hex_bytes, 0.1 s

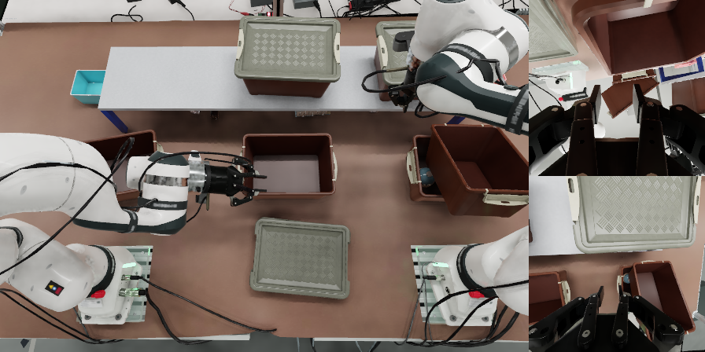R 364 721 432, 22 98 0, 97 -22 -5, 34. L -28 857 269, 89 46 5, 3 -17 98, 36. Camera 1036, -2 95 32, 100 3 0

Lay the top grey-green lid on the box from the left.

6EA79B86B8077B880A9E97D67AC7F38A48778F7980
